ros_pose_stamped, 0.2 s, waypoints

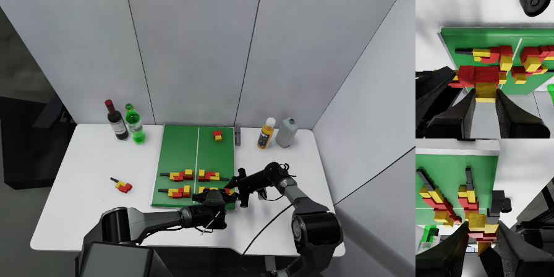R 286 -130 133, -1 63 -78, -100 -2 -1, 35. L 272 -71 162, 61 0 -79, 1 100 1, 28. Camera -88 -39 1027, 57 0 -82, 4 -100 3
right_pose: {position: {x: 0.2860, y: -0.1296, z: 0.1327}, orientation: {x: -0.673, y: 0.659, z: 0.237, w: 0.236}}
right_gripper: {position: 0.0354}
left_pose: {position: {x: 0.2723, y: -0.0711, z: 0.1617}, orientation: {x: 0.004, y: 0.946, z: 0.002, w: 0.324}}
left_gripper: {position: 0.0276}

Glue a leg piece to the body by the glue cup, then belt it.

right_pose: {position: {x: 0.3230, y: -0.1213, z: 0.1308}, orientation: {x: -0.672, y: 0.663, z: 0.233, w: 0.234}}
right_gripper: {position: 0.0000}
left_pose: {position: {x: 0.3065, y: -0.0659, z: 0.1610}, orientation: {x: 0.005, y: 0.946, z: -0.012, w: 0.324}}
left_gripper: {position: 0.0000}
